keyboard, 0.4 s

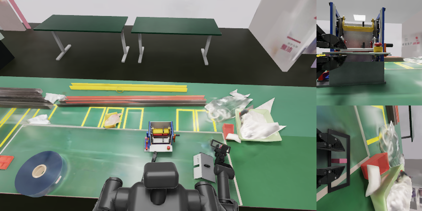R 590 1287 584, 40 52 76, 88 0 -47, 38. L -13 1207 490, 25 2 97, 0 100 -2, 18. Camera 1324, 1 77 64, 100 -1 0

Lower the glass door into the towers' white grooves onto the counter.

R> d4 f5 w7
